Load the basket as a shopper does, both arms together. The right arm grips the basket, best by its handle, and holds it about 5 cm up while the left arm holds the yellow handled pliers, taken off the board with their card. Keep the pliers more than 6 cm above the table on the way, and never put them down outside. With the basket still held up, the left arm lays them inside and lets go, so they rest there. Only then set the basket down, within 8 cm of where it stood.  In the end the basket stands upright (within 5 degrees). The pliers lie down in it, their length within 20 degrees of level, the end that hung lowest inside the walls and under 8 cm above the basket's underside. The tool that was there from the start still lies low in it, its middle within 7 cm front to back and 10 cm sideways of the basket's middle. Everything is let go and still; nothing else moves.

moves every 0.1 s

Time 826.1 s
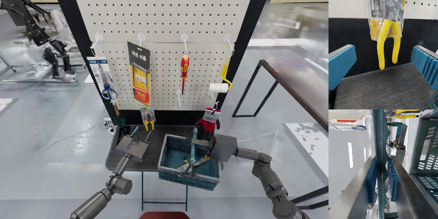C545 R533644336403500524500600501013e587619263 L473666372535507593594501465074e430625249 E500545

R503501498500499500490 L506502502501496499500
R501501499 L504501501e499500505
R501500499 L503500501500498500500e498500504
L503502501500497500500
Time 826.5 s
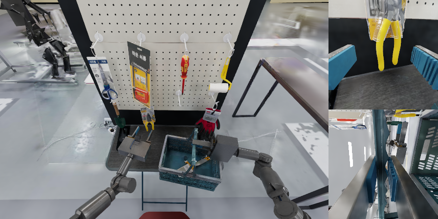C545 R534644336403500523500600500013e587619263 L474666373531506595595501469074e431624251 E500545

R501501499 L504502501501496499500
L504501501501496499500
R501501500500499500490 L503501501501497500500
R501500500 L503501501501497500500e500497509
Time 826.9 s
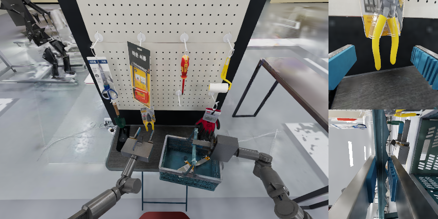C545 R534644335403499523500600501013e588619263 L476667372527505596596501473074e435621254 E500545

R502500500 L503501501e499497510
L504501501500498499500
R501500499 L503501501500497500500
L503501502501497500500
